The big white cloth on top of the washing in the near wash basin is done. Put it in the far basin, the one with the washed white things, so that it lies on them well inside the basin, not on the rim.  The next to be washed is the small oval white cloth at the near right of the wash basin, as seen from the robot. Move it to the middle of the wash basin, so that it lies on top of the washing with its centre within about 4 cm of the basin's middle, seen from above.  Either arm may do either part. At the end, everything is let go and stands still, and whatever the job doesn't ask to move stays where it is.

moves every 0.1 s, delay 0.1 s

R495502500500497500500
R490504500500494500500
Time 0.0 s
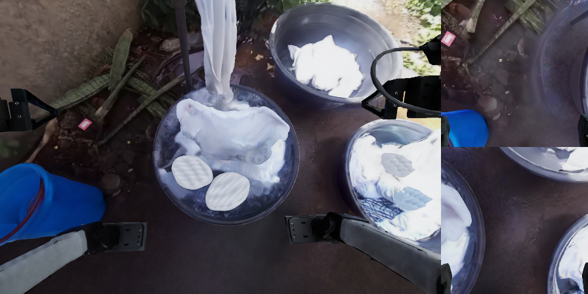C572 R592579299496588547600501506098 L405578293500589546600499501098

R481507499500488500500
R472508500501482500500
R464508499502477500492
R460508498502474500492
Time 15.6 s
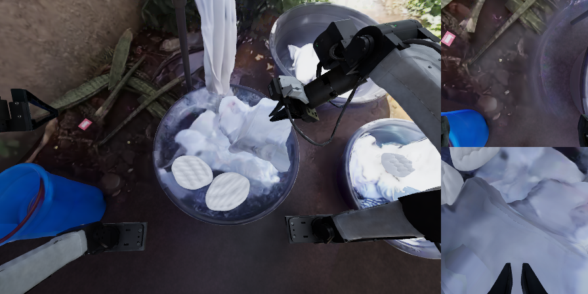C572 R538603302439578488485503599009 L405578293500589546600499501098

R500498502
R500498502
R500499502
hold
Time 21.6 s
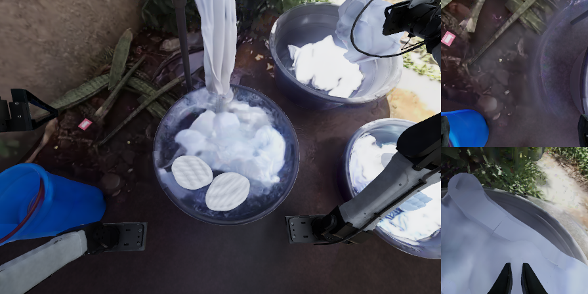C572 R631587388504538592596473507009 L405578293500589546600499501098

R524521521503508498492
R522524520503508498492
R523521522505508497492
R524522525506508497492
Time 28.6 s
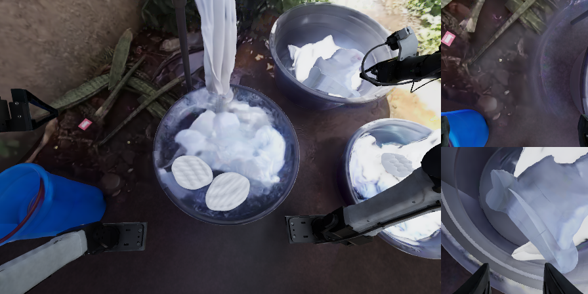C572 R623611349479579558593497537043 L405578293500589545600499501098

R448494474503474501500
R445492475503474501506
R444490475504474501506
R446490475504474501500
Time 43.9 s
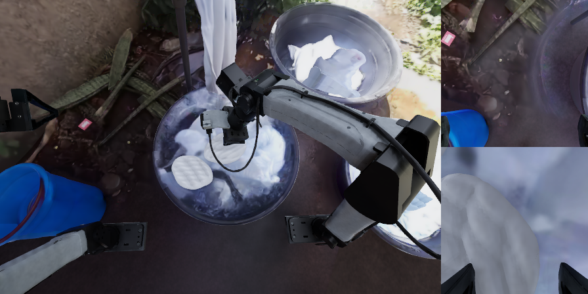C572 R507633301469595493488503599063 L405578293500589545600499501098

R506463495501501500500
R511450488502503503514
R515441479502506507514
R520432470503508510521
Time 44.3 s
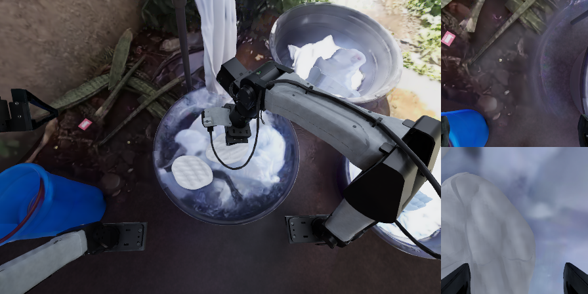C572 R509628301472596493490504599073 L405578293500589545600499501098

R524432463502509511514
R523447462499508510514
R518461466497507509508
R510477473496504507500
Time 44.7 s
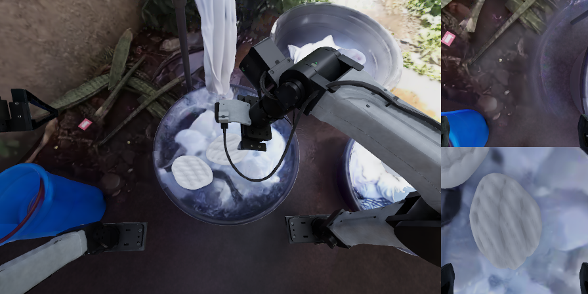C572 R517609294465594502499498600096 L405578293500589545600499501098

R505486479495502505500
R503491482495500504500
R502492483496499504500
R501492484497499504500
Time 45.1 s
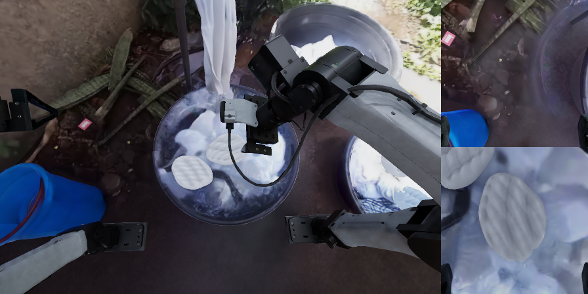C572 R518607292463593502502499600098 L405578293500589545600499501098

R501492484497499504500
R501491487498499503500
R500493491499499503500
R499497495
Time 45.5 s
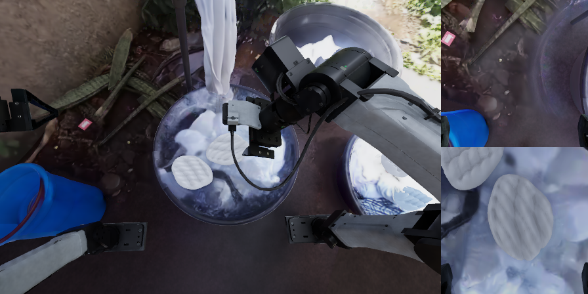C572 R519605289461592500502501600098 L405578293500589545600499501098

R499500497
hold
hold
hold
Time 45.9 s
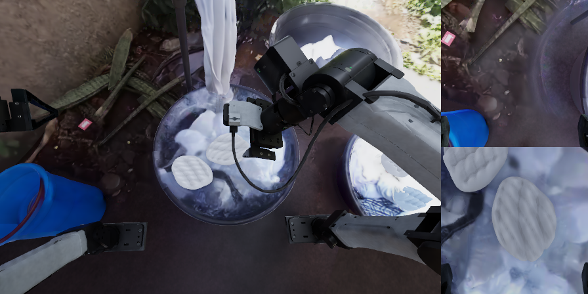C572 R519604288460592499502502600098 L405578293500589545600499501098

hold
hold
hold
hold
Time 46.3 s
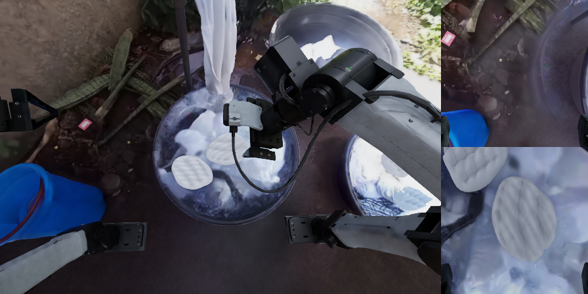C572 R519604288460592499502502600098 L405578293500589545600499501098

hold
hold
hold
hold
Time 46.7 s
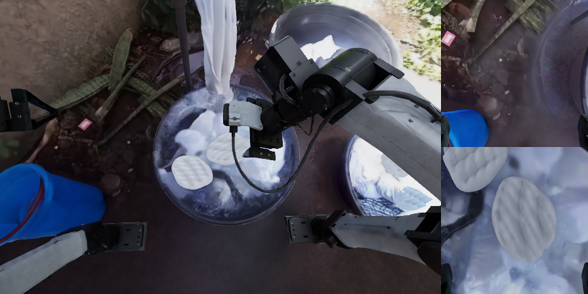C572 R519604288460592499502502600098 L405578293500589545600499501098

hold
hold
hold
hold
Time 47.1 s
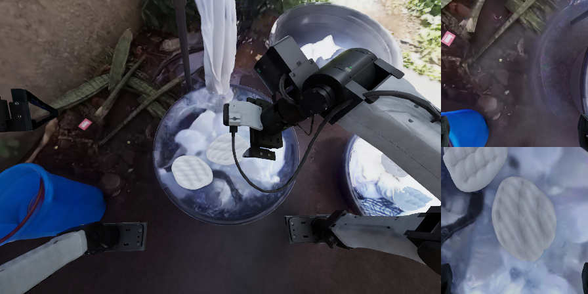C572 R519604288460592499502502600098 L405578293500589545600499501098

done
